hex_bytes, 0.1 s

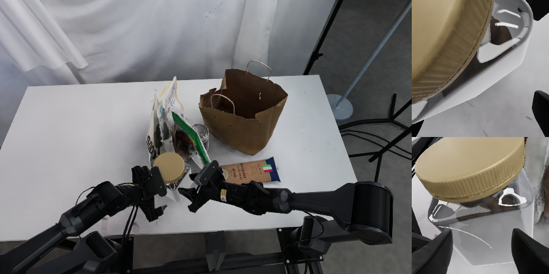R -70 731 266, -82 46 35, 50 27 82, 53. L -170 761 253, 30 88 37, 38 25 -89, 100. Camera 905, -2 86 51, 100 2 0

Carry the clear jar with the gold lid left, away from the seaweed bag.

8257BA88A8777D37C77857807D77BF8367D67A1000
